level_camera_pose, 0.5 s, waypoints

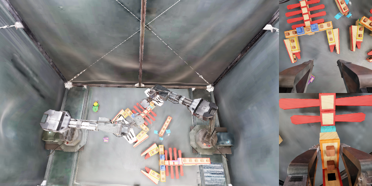R 123 1136 462, -1 100 -4, -68 2 74, 30. L -34 983 220, 25 95 18, 54 2 -84, 46. Camera 1235, 2 90 43, 100 -2 0
R531784365499600496432502574030 L491746305525595518554502416046

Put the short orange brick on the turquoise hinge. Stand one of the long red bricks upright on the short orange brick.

R531785366500600495433503574000 L491746305525595518554502416047
